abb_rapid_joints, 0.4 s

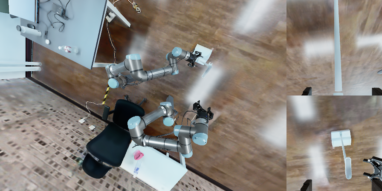R joints 45 -126 111 -96 -69 -42, 383 -432 1109, 48 2 -88, -2 100 1, 88. L joints 45 -31 70 -179 -116 30, 663 -265 765, 19 -80 -57, 98 12 15, 88. Camera 486 -67 1959, -36 7 -93, 51 -82 -26
T_ROB_R: MoveAbsJ [44.9,-125.5,111.0,-95.9,-69.2,-42.0], vmax, fine, tool0;
T_ROB_R: g_MoveTo 87.6;
T_ROB_L: MoveAbsJ [45.4,-31.3,69.9,-179.2,-115.8,30.4], vmax, fine, tool0;
T_ROB_L: g_MoveTo 87.6;

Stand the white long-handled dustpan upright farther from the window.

Stop;
